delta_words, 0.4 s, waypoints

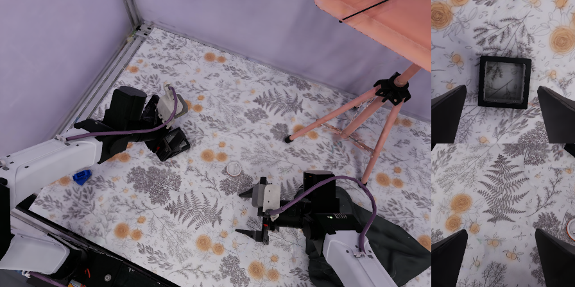R 63 672 101, -94 32 14, 14 0 99, 81. L -124 701 317, 58 71 40, 56 0 -83, 83. Camera 760, 0 92 38, 100 0 0

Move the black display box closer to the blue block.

R right 0 tipaway 0 open 1 L right 4 down 39 near 2 cw 4 open 1
